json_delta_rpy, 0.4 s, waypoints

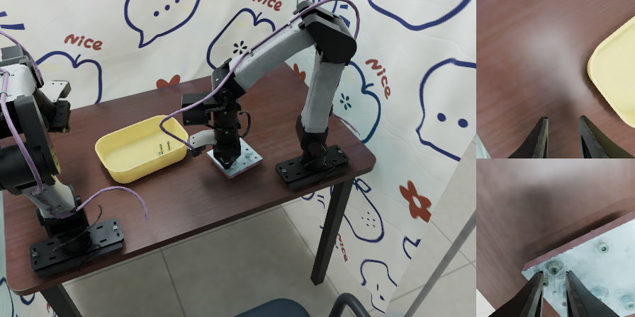R 74 -90 58, 0 1 -100, 95 -30 0, 17. L 252 276 164, 37 -20 -91, -47 -88 0, 24. Camera -623 190 828, 64 -29 -71, -41 -91 0

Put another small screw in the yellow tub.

{"right": {"position": {"x": 0.9, "y": 1.1, "z": -8.6}, "rotation": {"roll": -1.0, "pitch": 0.6, "yaw": 0.6}, "grip": 0.18}, "left": {"position": {"x": -0.2, "y": -0.7, "z": -0.2}, "rotation": {"roll": 0.1, "pitch": -0.1, "yaw": 0.5}}}
